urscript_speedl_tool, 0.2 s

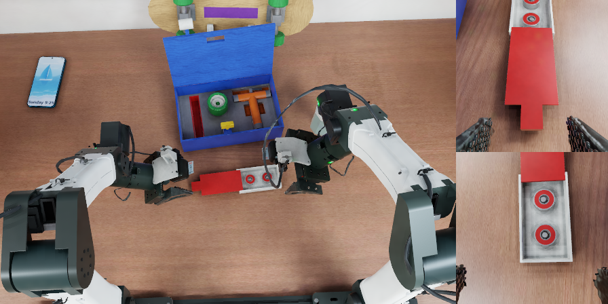R 122 807 271, -53 84 -8, -8 4 100, 90. L -108 835 258, 78 62 8, 12 -3 -99, 54. Camera 891, -1 93 37, 100 1 0

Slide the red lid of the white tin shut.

speedl(in_tool([-0.015, 0.004, 0.023, -0.02, 0.01, 0.00]), a=5) # right
rq_move(1) # right
speedl(in_tool([0.001, 0.000, 0.001, 0.01, -0.01, 0.01]), a=5) # left
rq_move(103) # left
